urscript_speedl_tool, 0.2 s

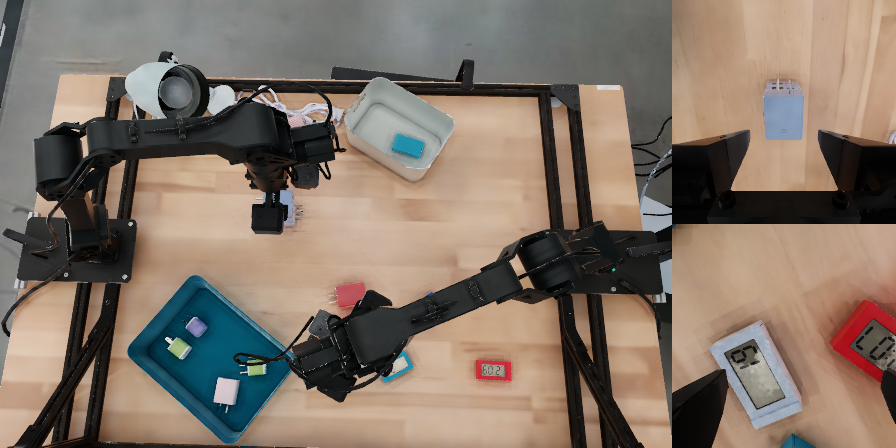R 21 951 49, -10 99 1, 48 4 88, 77. L -113 870 312, 0 100 0, 4 0 100, 65. Camera 999, 0 96 28, 100 1 0

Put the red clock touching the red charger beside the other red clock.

speedl(in_tool([0.013, 0.053, -0.010, -0.06, -0.06, 0.65]), a=5) # right
rq_move(7) # right
speedl(in_tool([0.000, 0.000, 0.000, 0.00, 0.00, 0.00]), a=5) # left
rq_move(44) # left
